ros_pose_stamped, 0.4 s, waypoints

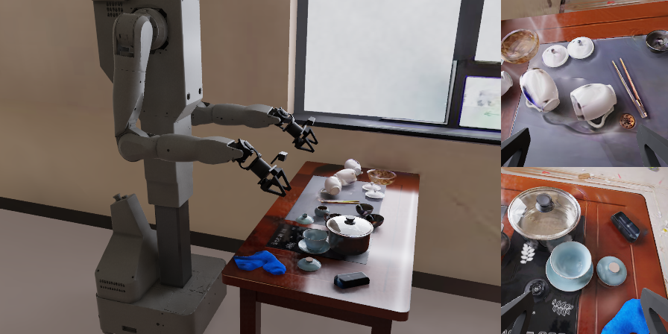R 600 -278 233, 80 -7 -60, 1 -99 12, 89. L 603 285 231, 78 7 -62, -2 -99 -15, 89. Base. Camera 942 -1805 892, -28 90 -34, 96 30 0
right_pose: {position: {x: 0.5998, y: -0.2781, z: 0.2333}, orientation: {x: 0.893, y: 0.031, z: 0.445, w: 0.054}}
right_gripper: {position: 0.0894}
left_pose: {position: {x: 0.6027, y: 0.2848, z: 0.2307}, orientation: {x: -0.898, y: 0.043, z: -0.434, w: 0.060}}
left_gripper: {position: 0.0890}
base: {forward: 0.0000, left: 0.0000, turn_left: 0.000}

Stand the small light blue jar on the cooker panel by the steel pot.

right_pose: {position: {x: 0.5998, y: -0.2780, z: 0.2333}, orientation: {x: 0.894, y: 0.031, z: 0.444, w: 0.055}}
left_pose: {position: {x: 0.6027, y: 0.2848, z: 0.2306}, orientation: {x: -0.898, y: 0.043, z: -0.434, w: 0.060}}
base: {forward: 0.0195, left: 0.0033, turn_left: 0.000}
